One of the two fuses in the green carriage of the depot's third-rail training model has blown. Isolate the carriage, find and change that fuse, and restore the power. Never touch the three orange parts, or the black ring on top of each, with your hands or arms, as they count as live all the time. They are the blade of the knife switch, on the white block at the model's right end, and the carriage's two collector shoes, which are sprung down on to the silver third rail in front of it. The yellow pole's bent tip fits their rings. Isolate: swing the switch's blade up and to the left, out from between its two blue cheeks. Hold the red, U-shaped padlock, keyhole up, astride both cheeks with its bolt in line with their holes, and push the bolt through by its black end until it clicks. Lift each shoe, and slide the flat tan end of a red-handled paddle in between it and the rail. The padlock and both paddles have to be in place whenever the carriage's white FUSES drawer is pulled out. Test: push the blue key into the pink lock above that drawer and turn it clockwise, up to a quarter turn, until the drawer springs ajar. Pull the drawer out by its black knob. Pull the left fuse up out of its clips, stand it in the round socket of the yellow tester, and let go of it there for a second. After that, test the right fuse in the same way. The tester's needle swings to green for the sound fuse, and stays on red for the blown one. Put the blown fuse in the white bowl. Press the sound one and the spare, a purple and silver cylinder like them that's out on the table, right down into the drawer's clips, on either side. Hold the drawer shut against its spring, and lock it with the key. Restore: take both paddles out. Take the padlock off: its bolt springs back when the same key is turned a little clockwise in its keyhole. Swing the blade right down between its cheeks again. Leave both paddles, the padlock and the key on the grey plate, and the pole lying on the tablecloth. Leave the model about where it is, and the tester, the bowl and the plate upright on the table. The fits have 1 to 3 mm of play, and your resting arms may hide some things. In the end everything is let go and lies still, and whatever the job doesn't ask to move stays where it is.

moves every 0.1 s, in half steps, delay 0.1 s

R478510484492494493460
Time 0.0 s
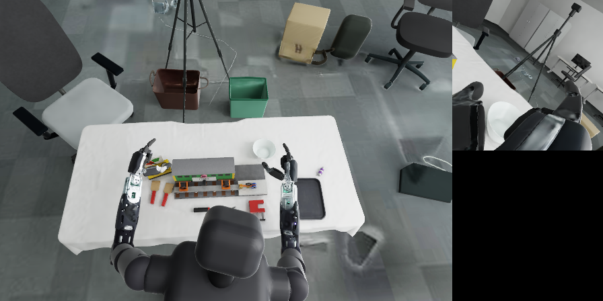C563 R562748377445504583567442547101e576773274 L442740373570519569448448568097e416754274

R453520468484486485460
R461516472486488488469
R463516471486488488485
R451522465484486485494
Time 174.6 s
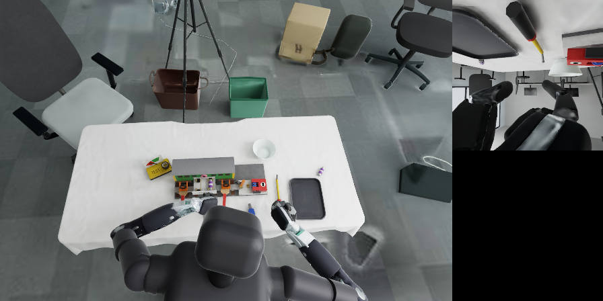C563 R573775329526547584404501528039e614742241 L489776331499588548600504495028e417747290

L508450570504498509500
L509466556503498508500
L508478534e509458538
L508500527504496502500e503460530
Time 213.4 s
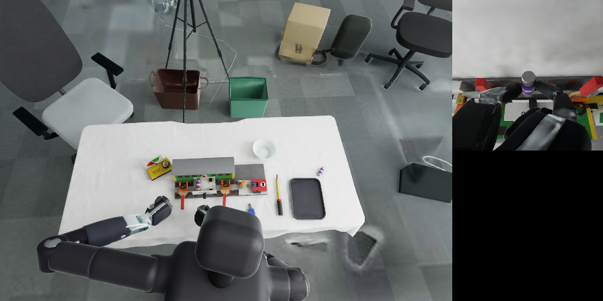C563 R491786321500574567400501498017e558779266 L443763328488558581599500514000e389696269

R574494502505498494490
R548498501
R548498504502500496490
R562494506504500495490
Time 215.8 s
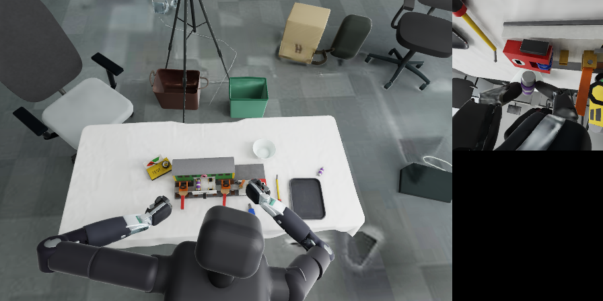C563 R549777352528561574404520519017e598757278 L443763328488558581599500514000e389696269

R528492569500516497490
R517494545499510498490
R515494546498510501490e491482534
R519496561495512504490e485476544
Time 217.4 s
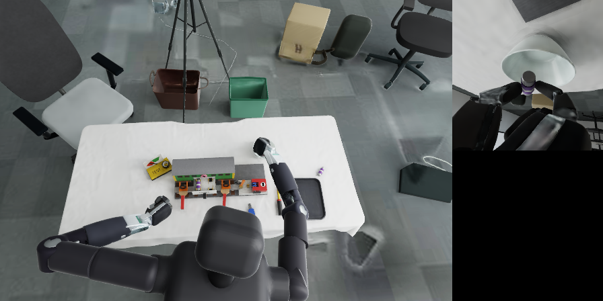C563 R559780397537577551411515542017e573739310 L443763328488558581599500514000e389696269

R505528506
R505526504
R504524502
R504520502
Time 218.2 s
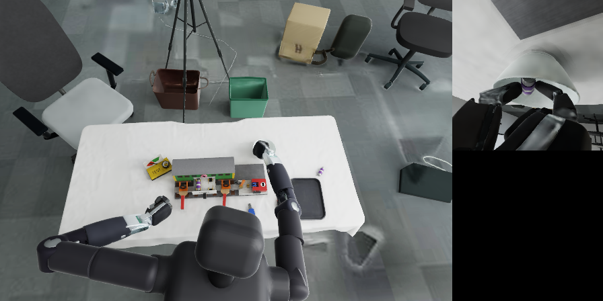C563 R559788398537577551411516542017e567738312 L443763328488558581599500514000e389696269

R503512500
R503510500
R503506500500502500516
R503502500499502498516
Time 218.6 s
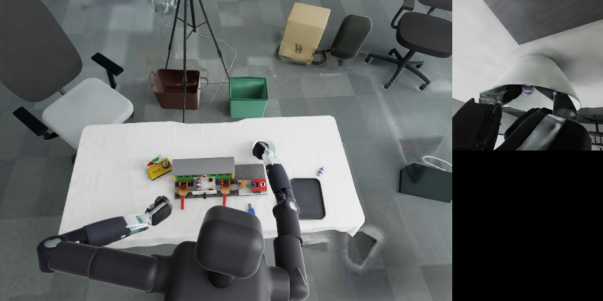C563 R559790398538577551411515542017e566738312 L443763328488558581599500514000e389696269

R503502500499500498512
hold
hold
hold
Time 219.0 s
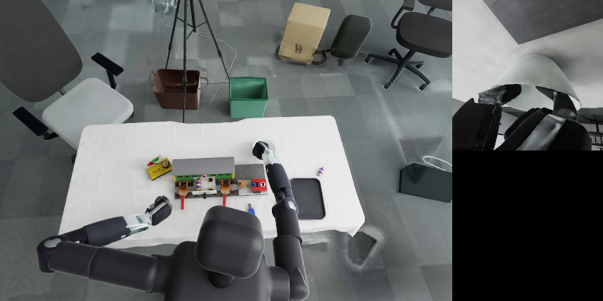C563 R559790398538577551411516542019e565738313 L443763328488558581599500514000e389696269

hold
hold
hold
hold
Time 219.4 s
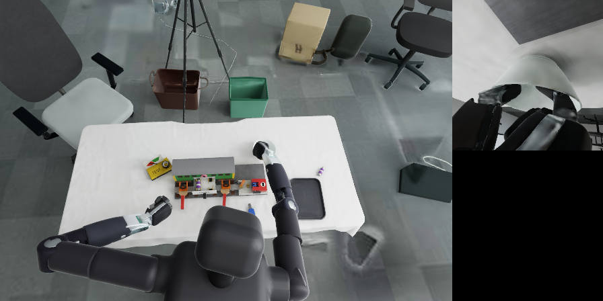C563 R560790398538577551411516542019e566738312 L443763328488558581599500514000e389696269

hold
R496466495
R494432492
R501418492504500502522
R506420488504500502522
R533458480506502501512
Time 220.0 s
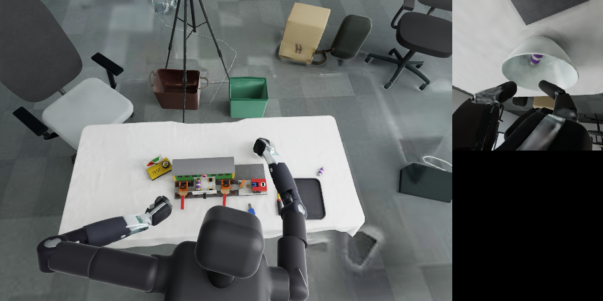C563 R560775396539577551411516543037e576740309 L443763328488558581599500514000e389696269

R556494475508504501500
R570512470507508502500
R541506481504504502500
R541508481504504499500
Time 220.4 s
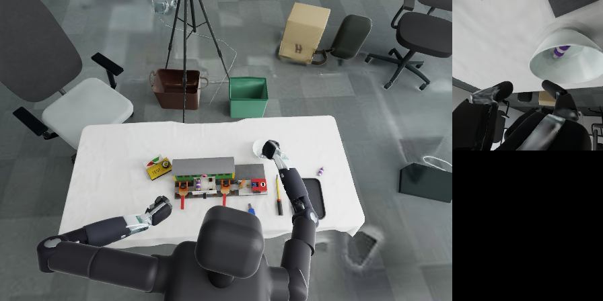C563 R570775392540575553412514546038e585742303 L443763328488558581599500514000e389696269

R551510479508504501500
R568516474508506501500e552498463
R542508483e533494477
R543508480504502499500
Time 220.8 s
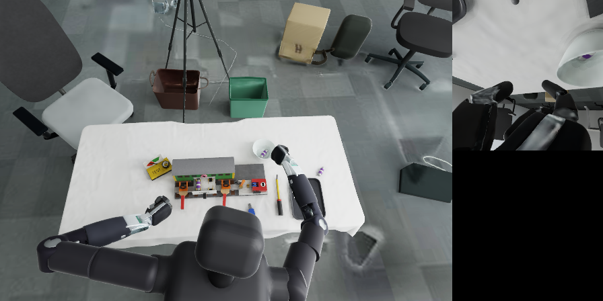C563 R581778387542572555414512550038e594743297 L443763328488558581599500514000e389696269

R550510477506504501500
R569514472507506500500
R540508483506502501500
R541508481504504499500
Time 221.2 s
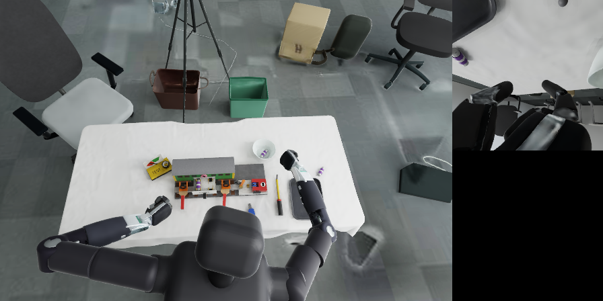C563 R592781382543571556416510553038e600743291 L443763328488558581599500514000e389696269

R551508479508504501500
R568514471507506500500
R541508481
R540508483504504499500
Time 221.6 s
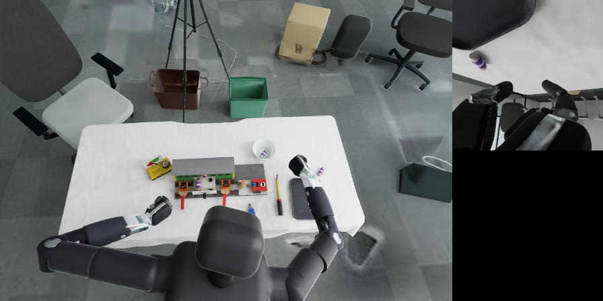C563 R602783378545568558417507556038e604743285 L443763328488558581599500514000e389696269

R553510480508504501500
R562514473506506501500
R544510482
R535506486504502499500
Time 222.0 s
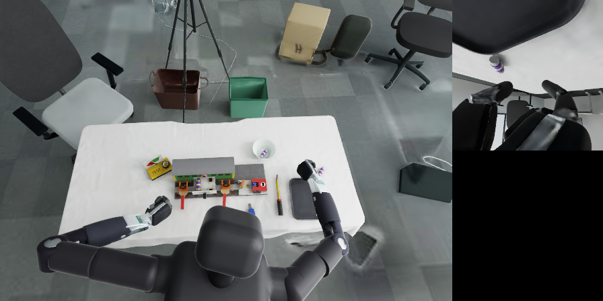C563 R612785374546566559419505558039e607742281 L443763328488558581599500514000e389696269

R533504487506502501500
R535506486503504500500
R527504489503504500500
R521502491
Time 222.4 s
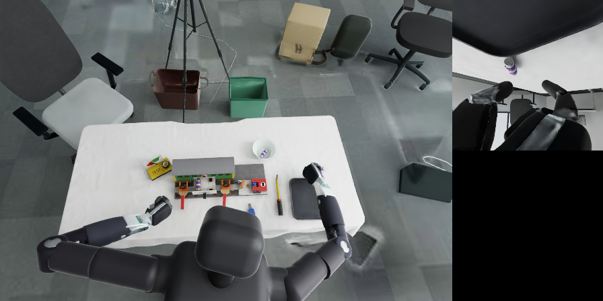C563 R617786372547565560420503559039e608742279 L443763328488558581599500514000e389696269

R517502492503502500500
R514502495
R514502495
R512500496503500500500
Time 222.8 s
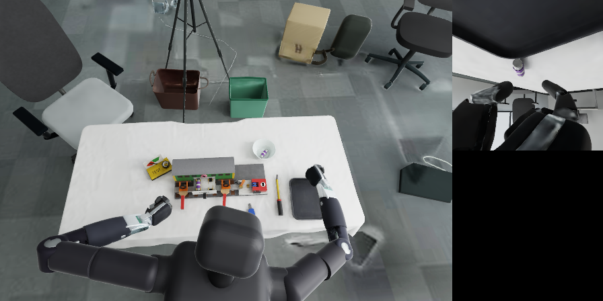C563 R621787370547564561420502560039e609742277 L443763328488558581599500514000e389696269

R512500496
R512500496502502499500
R509498498
hold
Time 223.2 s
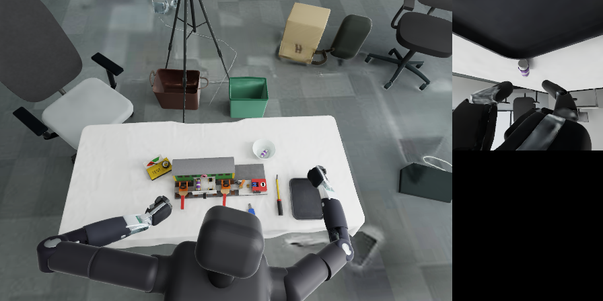C563 R623788369548563561420502561039e609742277 L443763328488558581599500514000e389696269

hold
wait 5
R518514517
R538530534
R530528533
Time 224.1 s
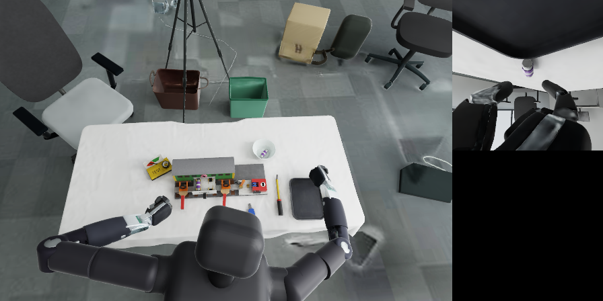C563 R626790371548563561421502561039e608742280 L443763328488558581599500514000e389696269

R515520524
R510522520
R505524514
R500524510
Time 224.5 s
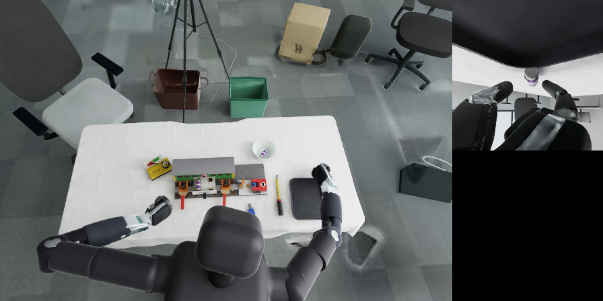C563 R631796376548563561421502561039e601743290 L443763328488558581599500514000e389696269

R499514506501500502460
R496504505501500502460
R498500501500500500484
R497500502500498500488
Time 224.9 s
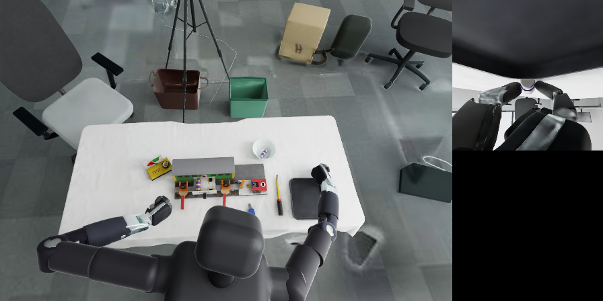C563 R631797377549563561421501561017e598743293 L443763328488558581599500514000e389696269

R497498502500498500488
R498500501500500500488
R493478490
R487454480
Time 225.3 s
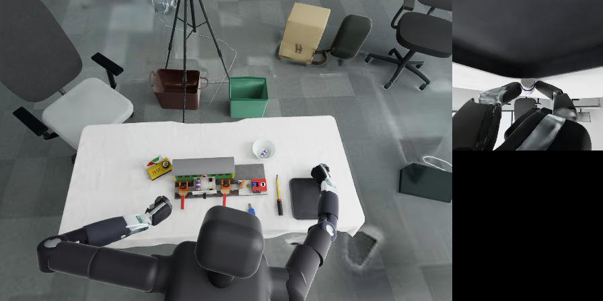C563 R630796377548563561421501561018e599742291 L443763328488558581599500514000e389696269

R491446472
R489448473
R495470484
R499492496
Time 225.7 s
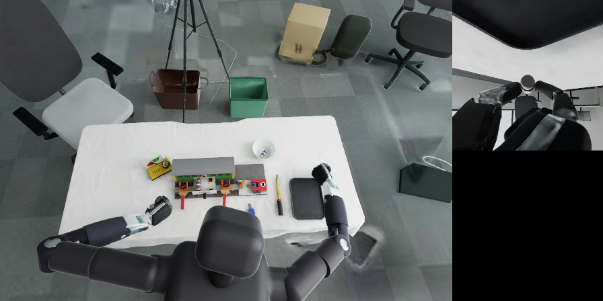C563 R628786372548562561421501561018e608741280 L443763328488558581599500514000e389696269

hold
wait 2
R475490487498498501490
R451480472
R443476465498496501490
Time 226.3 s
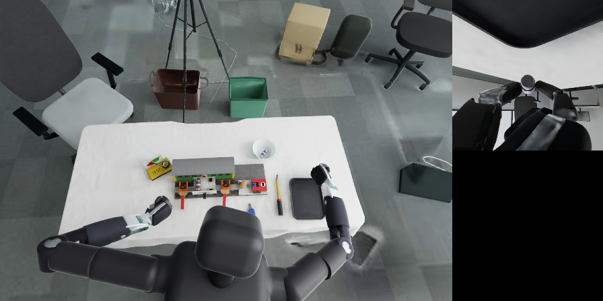C563 R623784369548563561421501561018e610740277 L443763328488558581599500514000e389696269

R465486477
R463484478500496500490
R451478472
R440476468500496500490
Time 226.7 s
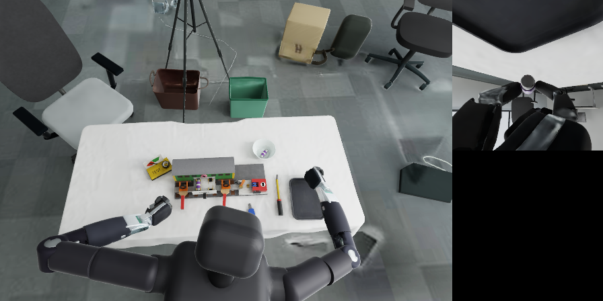C563 R613780364546564562419501559018e613739270 L443763328488558581599500514000e389696269

R461486479
R461486479498496501490
R448480474498496501490
R438476472500494500490
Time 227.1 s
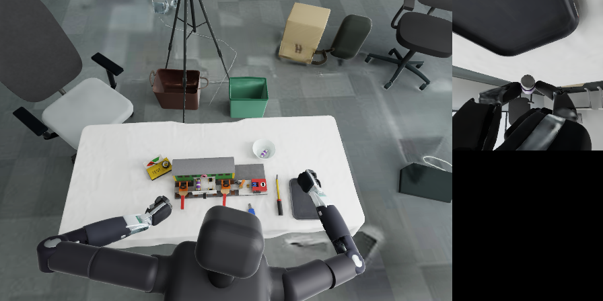C563 R605777359545565562418502557018e615737267 L443763328488558581599500514000e389696269

R461484482
R460486483500494503490
R446482478500494503490
R436480476501492502490
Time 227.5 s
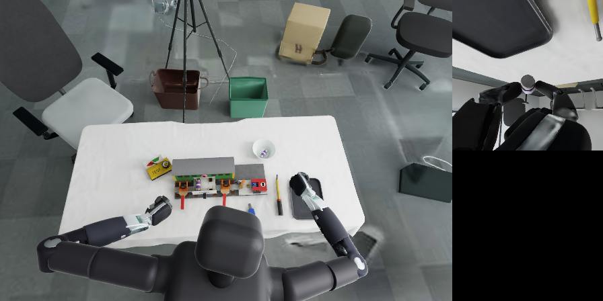C563 R593773354541565563416501554018e616736264 L443763328488558581599500514000e389696269

R458488484501494502490
R458490484500494503490
R444486479500492503490
R431482479501490504490
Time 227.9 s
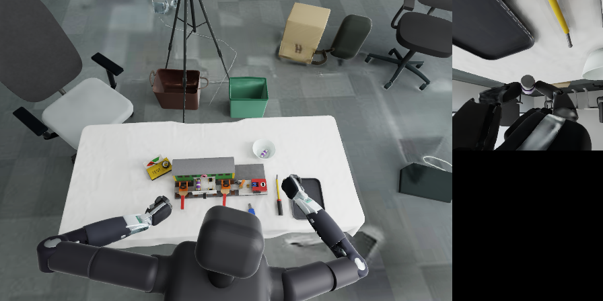C563 R583770350537566565413500550018e616736264 L443763328488558581599500514000e389696269

R455488487500494503490
R453488488501492504490
R439488486501490504490
R430486483501488504490
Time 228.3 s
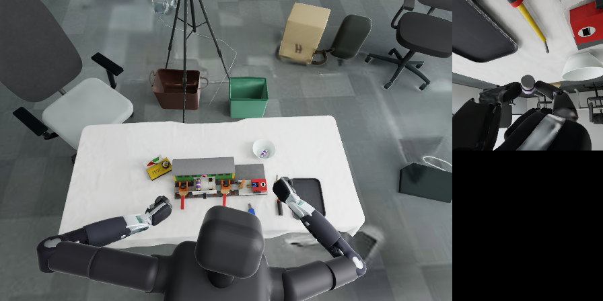C563 R572768347532567567411498545018e615738266 L443763328488558581599500514000e389696269

R452490489502492503490
R451490492502490503490
R438490492501488504490
R427488490502486506490
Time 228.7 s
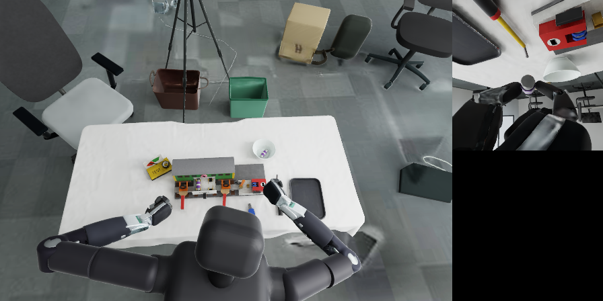C563 R562766345527567569408496539018e613741268 L443763328488558581599500514000e389696269

R451492492502490503490
R452494493502490503490
R438492494501488504490
R427490493502486506490
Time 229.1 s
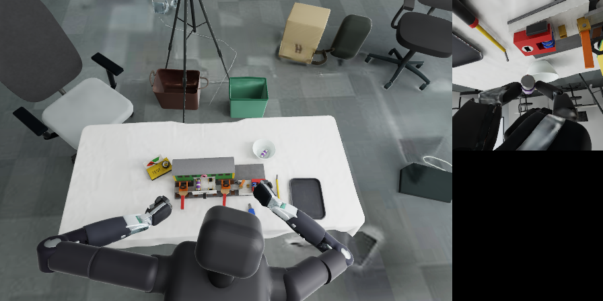C563 R549765343518567572405493531018e609746274 L443763328488558581599500514000e389696269

R451492495502490503490
R450496497501490502490
R437496500501488502490
R427496500502486503490
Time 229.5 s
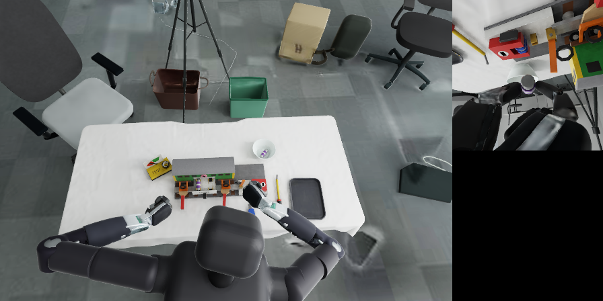C563 R536764342511567573403490523018e603749280 L443763328488558581599500514000e389696269

R453498501504492502490e479502531
R452500503503492500490e475498534
R440502508502488499490
R426502508502486499490
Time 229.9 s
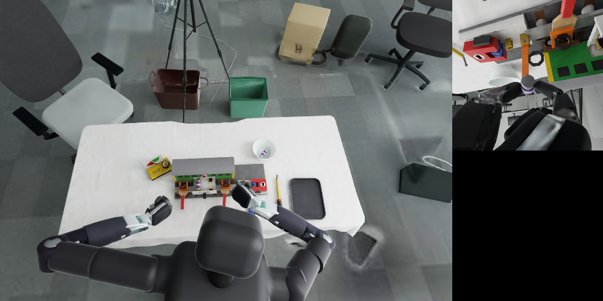C563 R525764343504566575402489515018e597751286 L443763328488558581599500514000e389696269

R452500506502492499490
R454504509502494496490
R442510516502492493490
R429510519502488493490
